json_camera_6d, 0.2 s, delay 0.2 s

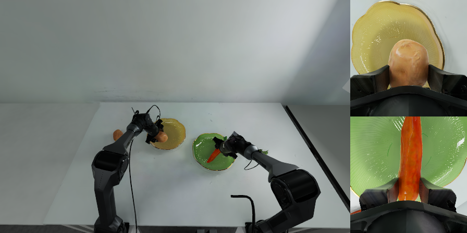R 249 178 879, -3 29 96, -73 -65 18, 31. L -94 110 922, 28 43 86, -47 84 -27, 57. Camera 851, -1 -67 -74
{"right": {"position": [0.249, 0.178, 0.879], "rotation": [-0.678, 0.697, -0.234, -0.735, -0.654, 0.181], "gripper": 0.031}, "left": {"position": [-0.094, 0.110, 0.922], "rotation": [0.838, 0.331, -0.433, -0.470, 0.841, -0.268], "gripper": 0.057}}

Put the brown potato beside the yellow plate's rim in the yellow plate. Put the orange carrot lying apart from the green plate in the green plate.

{"right": {"position": [0.242, 0.195, 0.913], "rotation": [-0.637, 0.729, -0.250, -0.769, -0.625, 0.135], "gripper": 0.000}, "left": {"position": [-0.073, 0.134, 0.962], "rotation": [0.783, 0.382, -0.491, -0.545, 0.801, -0.246], "gripper": 0.023}}
